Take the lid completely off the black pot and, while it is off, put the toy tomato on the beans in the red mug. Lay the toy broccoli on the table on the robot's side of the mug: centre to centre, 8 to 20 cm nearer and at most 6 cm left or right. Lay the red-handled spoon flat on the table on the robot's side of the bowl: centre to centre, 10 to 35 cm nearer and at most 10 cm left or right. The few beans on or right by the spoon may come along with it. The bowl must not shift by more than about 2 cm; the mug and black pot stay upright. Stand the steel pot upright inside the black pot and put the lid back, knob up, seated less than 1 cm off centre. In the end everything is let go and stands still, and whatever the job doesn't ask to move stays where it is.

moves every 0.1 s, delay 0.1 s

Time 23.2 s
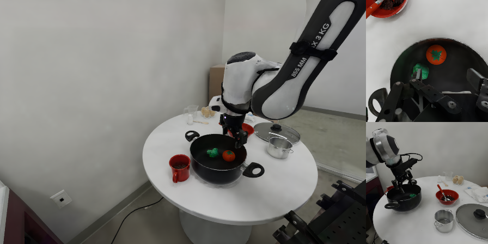C527 R545590368509597524535519408078e585441297

hold
hold
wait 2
R497510501501500499500
R495521504501501498500
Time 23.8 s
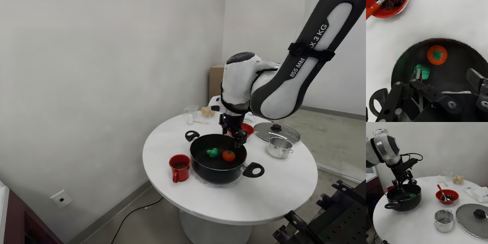C527 R544590369509597524536519409078e584442297

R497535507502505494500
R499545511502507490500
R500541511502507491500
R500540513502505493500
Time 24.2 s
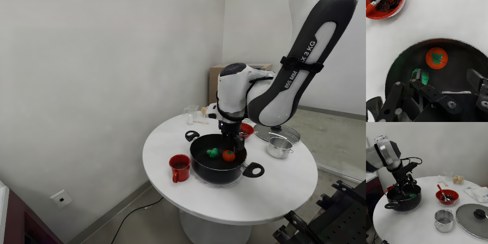C527 R545598370516596525534518408078e579446301

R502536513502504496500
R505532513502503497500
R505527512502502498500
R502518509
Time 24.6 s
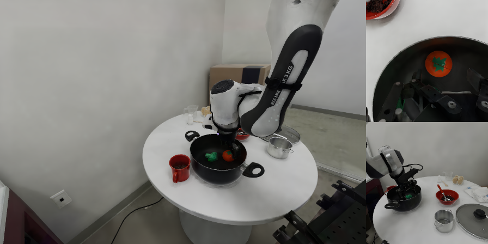C527 R546608372522594525531517407078e572454306

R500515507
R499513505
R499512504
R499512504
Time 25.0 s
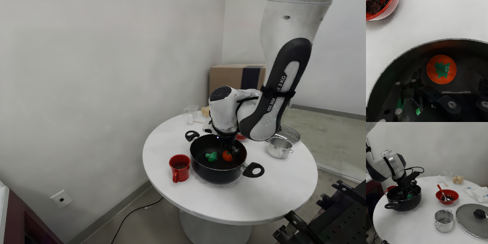C527 R547613374525593526531517407078e570458309

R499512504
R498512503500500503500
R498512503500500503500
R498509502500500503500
